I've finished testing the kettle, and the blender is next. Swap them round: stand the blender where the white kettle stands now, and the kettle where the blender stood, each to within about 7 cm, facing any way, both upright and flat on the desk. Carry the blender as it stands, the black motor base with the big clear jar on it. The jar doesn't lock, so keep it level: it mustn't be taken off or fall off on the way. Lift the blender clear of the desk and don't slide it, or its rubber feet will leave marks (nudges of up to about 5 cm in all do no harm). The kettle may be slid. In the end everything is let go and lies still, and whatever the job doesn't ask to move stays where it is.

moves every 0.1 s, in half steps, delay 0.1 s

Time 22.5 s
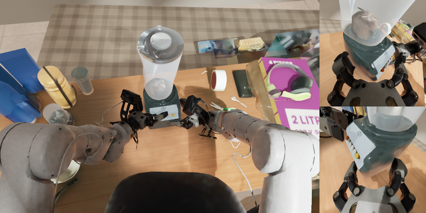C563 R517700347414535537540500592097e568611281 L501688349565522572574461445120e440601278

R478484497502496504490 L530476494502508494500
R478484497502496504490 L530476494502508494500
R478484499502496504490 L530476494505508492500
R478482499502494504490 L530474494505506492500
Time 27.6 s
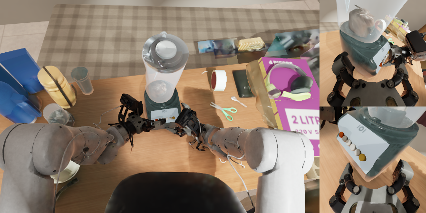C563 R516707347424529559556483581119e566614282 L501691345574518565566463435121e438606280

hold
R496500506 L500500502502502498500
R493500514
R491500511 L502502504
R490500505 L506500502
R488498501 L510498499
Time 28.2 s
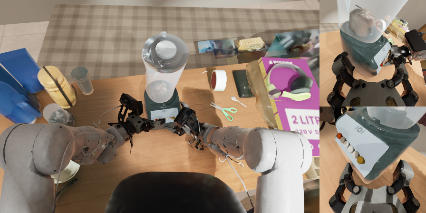C563 R515707348424529559556483581120e566615282 L500692346574517565566463435121e438606280

R488498499 L514496497
R488498497 L514496495500504498500
R486496497500498500500 L516494493
R484496495 L519494491
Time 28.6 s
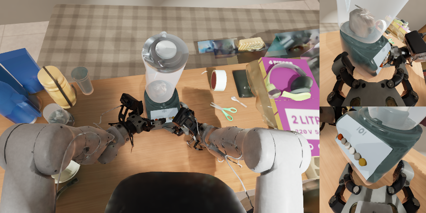C563 R514707348425529560557483580121e565615282 L501692346574517566566463435121e438606280

R482496495500494502500 L521494491500506498500
R480496493500494502500 L523492489500506498500
R480496493500494502500 L523492489500506496500
R480496493 L523492489500506496500
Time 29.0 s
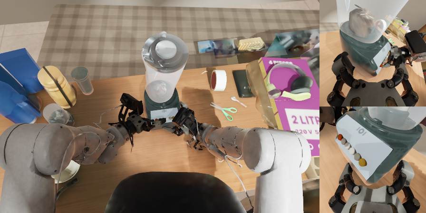C563 R514707348425529559557483580122e565615282 L501692346574517565566463435121e438606280

R480496493 L523492489500506496500
R480496493 L523494489500506496500
R480496493 L523492489500506496500
R480496493 L523492489500506498500
R480496493 L523494489500506498500
R480496493 L523492489500506496500
R480496493 L523492489500506496500
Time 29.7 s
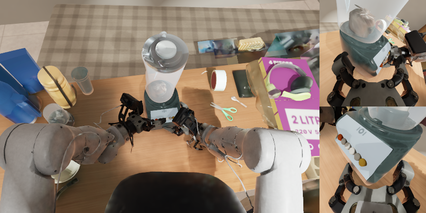C563 R514707348425529559557483580122e565615282 L501692346574518565567463435121e438606280

R480496493 L523492489500506496500
R480496493 L523492489500506496500
R480496493 L523492489500506496500
R480496493 L523492489500506496500
R473494488500494502500 L527490488500508496500
R467494484500494504500 L531488486500508494500
R461490483502492504500 L535482486502510494500
R455486485502492506500 L539478485503510492500
R455480487502490506500 L539472489505510492500
R456476491504490506500 L541468491505510492500
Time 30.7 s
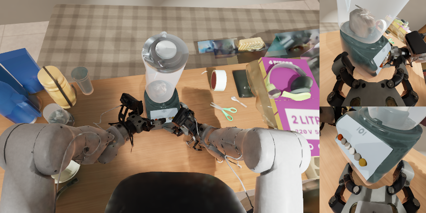C563 R513707348426529560558483580122e565615282 L501692346573517566567463435121e438606280

R456472491504490506500 L541464491505510492500
R457468489504490506500 L541460489505510492500
R457468489504490506500 L541458489505510492500
R459470489504490504500 L541462489505510492500
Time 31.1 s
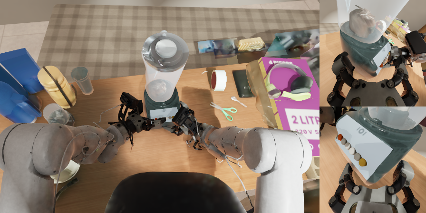C563 R513706348426528560558483580122e565614282 L500690346573517566567464435121e438605280

R459476489504490504500 L541468489505510490500
R459482487502490506500 L541472489503510490500
R459488487502490506500 L541480487503510492500
R459494487502490506500 L543484487503510492500
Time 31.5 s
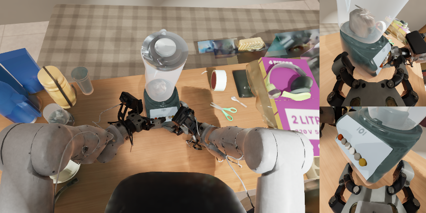C563 R513705348426528560558483580122e565613282 L500690346573517566567463435121e438605280

R461496487502490504500 L541488487503510492500
R465496486502490504500 L539488487502510494500
R465492488502490504500 L539484487502510494500
R469492488502490504500 L537484486502510494500e498504502
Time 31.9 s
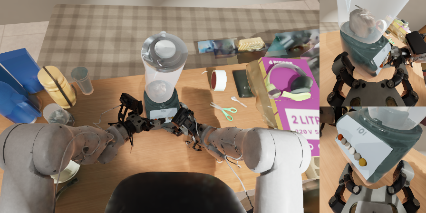C563 R513707347426529560558483580122e565614282 L500691346573518566567463436121e438606280

R473494488500492502500 L535488486502510494500
R475496488500492502500 L531488486502508494500
R475496488500492502500 L533488486500508496500
R479496489500492502500 L529490488500508496500
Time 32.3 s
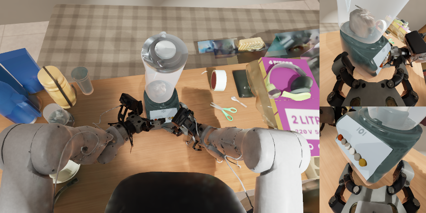C563 R513707347425529560558483580122e565615282 L500692346573517566567463435121e437606280

R483498489500492502500 L525492490500506496500
R485498491500494500500 L525494490500506496500
R483498491 L525494490500506496500
R483498491 L525492490500506496500
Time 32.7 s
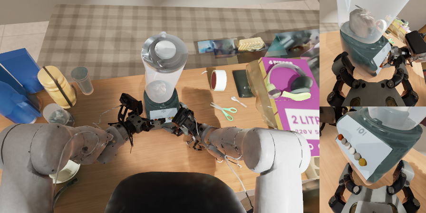C563 R513707347425529560557483580122e565615282 L500692346573517566567463435121e437606280

R483498491500494502500 L525492490500506496500
R483498491500494502500 L525494490500506496500
R483498491 L525494490500506496500
R483498491 L525494490500506496500
R483498491 L525494490500506498500
R483498491 L525494490500506498500
R483498491 L525494490500508496500
R483498491 L525492490500506496500
R483498491 L525492490500506496500
R483498491 L525494490500506498500
R483498491 L525494490500506498500
R477496488500494502500 L531490486500508496500
R469494486500492504500 L535486484500510494500
R465488486500492504500 L539480487502510494500
R459484487502492504500 L543476487503510492500
R459480489504492506500 L545472487503510492500
R459476489504490506500 L545466491505510492500
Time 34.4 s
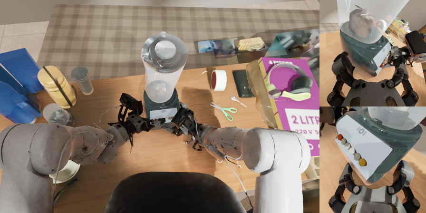C563 R513707347426529560558483580122e565614282 L500692346573517566567463435121e437606280

R461472489504490506500 L543464489505510492500
R461470489504490506500 L543460489505510490500
R461464489504490506500 L543454489505510490500
R461458489504490506500 L543448487505510492500
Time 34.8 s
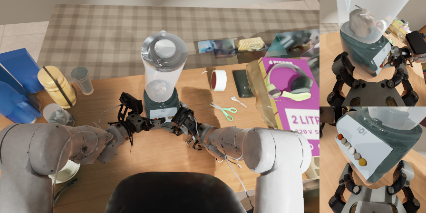C563 R513706348426529560558482580122e565614282 L500691346573517566567464435121e437605280

R463454482504490506500 L545444479505510492500
R464454474502490504500 L546444471505510490500
R469464456502490504500 L549454453505512490500e493480491
R472474442504492504500 L550462441505512490500e493484491
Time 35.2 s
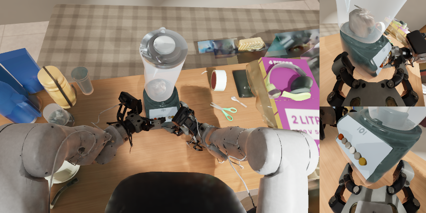C563 R513702345425528560558483580122e565609281 L500686344573517566567464435121e436601278

R475482430504490506500 L553468427503514490500
R475482428502490506500 L553468425503514490500
R477482428502490504500 L553468425505514490500
R477482428504490504500 L553468423505514490500
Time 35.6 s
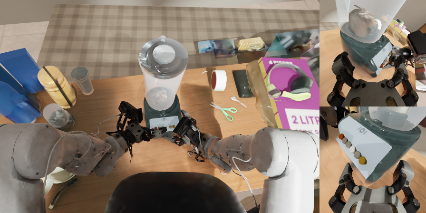C563 R514701334426528561558483580122e566606279 L501686333573518566567463435121e435599277

R479484426504490506500 L551468421505514492500e490496497
R479486426502490506500 L551470421505514492500e482500499
R479484428502492504500e526494494 L549468423505512488500
R481484427502492504500e535496492 L547468423505512488500
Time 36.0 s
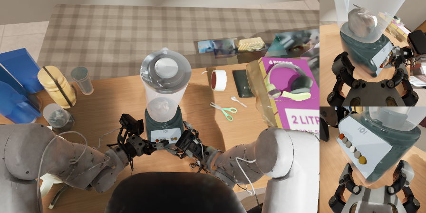C563 R515701322426528561558482579122e568604278 L503686321574518565567464435121e433599277

R479482428501492508500 L547468423505512488500
R479480428503490508500 L545470425505512490500e474516504
R481482427502490506500 L545474423503514490500e461524507
R481484427502492506500e543510493 L543472423503512488500
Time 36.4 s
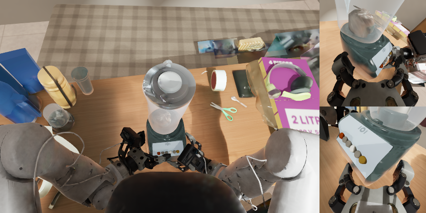C563 R517701310426528561559482579122e574605277 L504686310574518565566465434121e430601278

R481482427503492508500e555516492 L543468423505512488500
R483482429501494510500 L541466423505512488500e473534508
R483480431501492508500 L539468426503512488500e461544509
R482480433501492508500e541518493 L539466428503510486500
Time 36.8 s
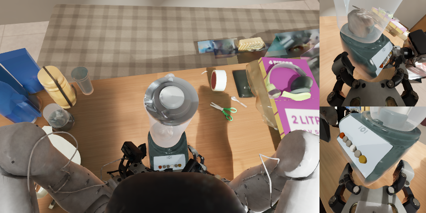C563 R518701298427528562559483578122e582608276 L506687298575518564566465433121e425606279

R482484445503492508500e549526491 L538470438505510486500
R481492455501494508500 L537474448505510486500e476550506
R478496470503492508500 L534480464505510488500e466552504
R475496480503492508500 L532480474503510484500
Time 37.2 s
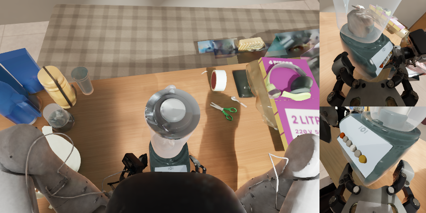C563 R519703290427529562560483578122e588613276 L507689290575519564566465433121e421615281

R477494490505492508500e526524496 L531478482505510484500
R474492492505492508500e531524492 L531476484507508486500
R473490490503492510500 L529478484507510488500e486526499
R471486488503490510500 L529480486505510490500e482524497
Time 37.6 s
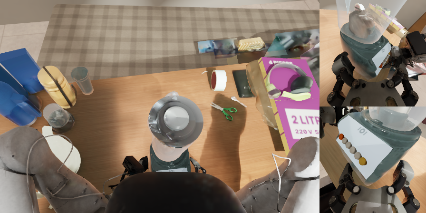C563 R520707289427529562560482578122e592617275 L507691288575517563565464433121e418620281

R471484488503490508500 L523480489503506490500
R473488486502492506500 L523486489501506492500
R481494489500494504500e510504497 L515492491500504496500
R489498491500494502500e512502495 L511496493
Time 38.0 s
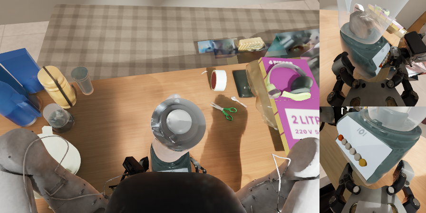C563 R520707290427528562560482578122e593618275 L508691288576516563564463433121e415623281

R488498493 L511496493498504498500
R494500496498496500500 L506500496e486510497
R498502498498498500500 L502502498498502500500e486510495
R500504500498500498500 L500504498
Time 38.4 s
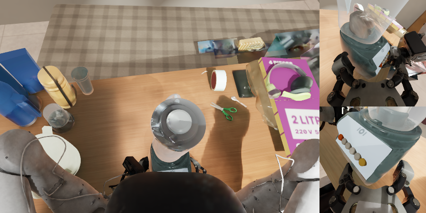C563 R520707290427528562559482578122e595619274 L507691288576517563564463432121e414623280

R502502498 L496502498
R504500496 L492500497
R506498494 L490498499
R508498495 L490496499
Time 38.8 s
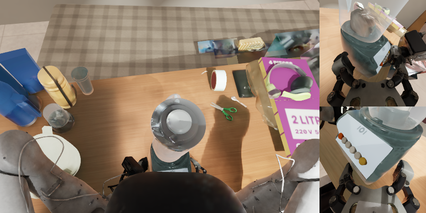C563 R521707289427529562559482579121e595618274 L506692288576517562564463432121e413623280

R506498496 L494496500
L498496498
Re510502495 L500496498e492508497
Re510502495 Le492508497
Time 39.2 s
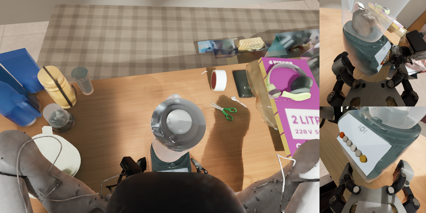C563 R522707288427529561559482579121e595618274 L505692288576517562564463432121e412623279

hold
L502496498
L502496498
hold
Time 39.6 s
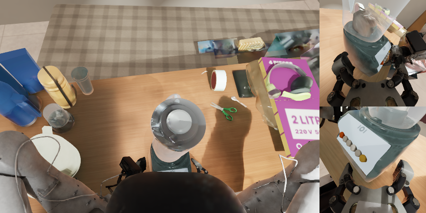C563 R522707289427529562559482579121e596618273 L505691288576517562564463432121e411623279

hold
hold
hold
R508496499 L496498502502502504500
R516494497 L494496502502504506500
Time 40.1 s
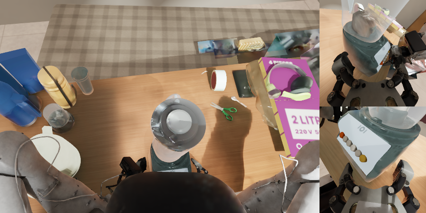C563 R522707289427529561559483579121e596617273 L505691287577517562563463432121e411622279

R538486499 L484488505505512510494
R554480498 L478480507507520514494
R568472504496500500500 L467474514511524521490
R573468511492498499500 L463470514513526523493
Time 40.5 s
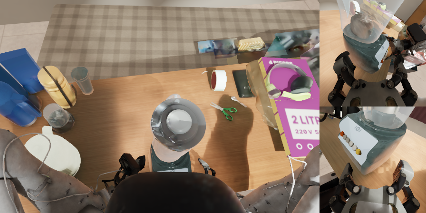C563 R530704288426529561559484579121e598611269 L503688287582522553558470424115e410610275

R579462517494498498500e503418448 L461468515515526523489
R583460521494498496500e504422444 L461468517515526523493e494402435
R577464523494500496500 L459468517514528525489e497410430
R569468521496498496500 L455466521514526525492
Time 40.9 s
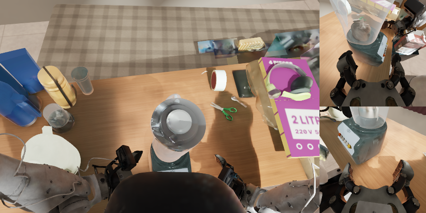C563 R544696290424533556557491582121e598597261 L496683288587532537543484411102e409589264

R549478513496498498500 L433458516512524525486
R535486510e514480467 L415450508510524527489
R516494505e524490470 L399448505508516525484
R508496507 L394446503507510520490e474454384
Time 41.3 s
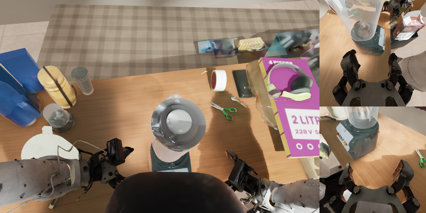C563 R552693291424536554556493583121e597591256 L483675287587545521526495404085e410574247

R504500502 L390448497505504518486e467470386
L392446497505500514490
Re513498487 L390448493503500514485
Re515498483 L390448493501500514490
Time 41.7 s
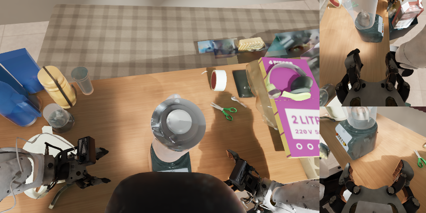C563 R552692292424536555556492583121e599590254 L462666284581556516520499402067e406567225

R502498502 L390450493501500512487e481502419
L388452491503500512492e479510428
L389458487503500508491
L387466485502498506494
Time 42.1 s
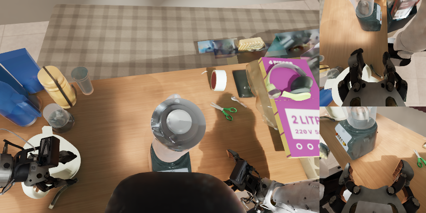C563 R553692292424535555556492582121e600590253 L443658280577563514518500402054e404567212

L387476483502494504495
L387482481504494502500e482516473
L389496475e481516489
Re509500491 L390510471
